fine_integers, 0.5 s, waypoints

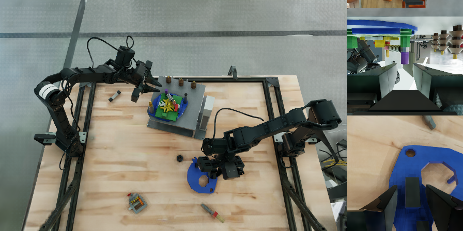R -110 -136 48, -43 28 -86, -13 92 36, 32. L 234 92 161, -28 -92 -26, 96 -29 -1, 22. Camera -310 19 1023, 43 1 -90, 0 -100 -1
-10962,-13606,4782,2856,-26736,-4637,3151,23351,9235,16054,16387,12231,-12645,2241

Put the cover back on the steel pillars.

-11073,-13565,4658,2831,-26746,-4628,0,23354,9226,16069,16391,12218,-12643,2245
